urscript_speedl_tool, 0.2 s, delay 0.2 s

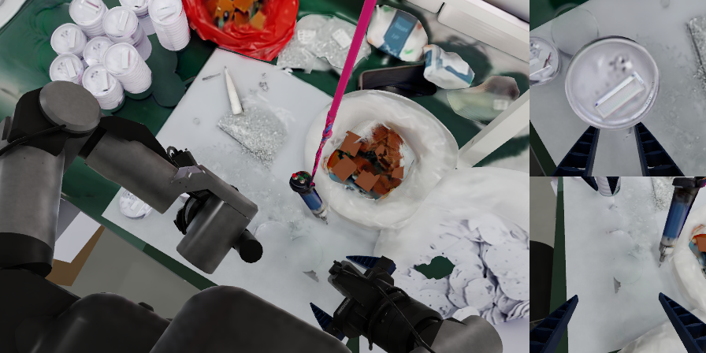R 122 1032 49, -48 79 39, 63 0 78, 100. L -111 1096 200, -19 93 30, 84 -1 54, 39. Camera 1136, 0 97 23, 100 0 0

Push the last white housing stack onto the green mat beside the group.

speedl(in_tool([0.000, 0.000, 0.000, 0.00, 0.00, 0.00]), a=5) # right
rq_move(0) # right
speedl(in_tool([0.110, -0.029, 0.040, 0.06, 0.07, -0.18]), a=5) # left
rq_move(158) # left
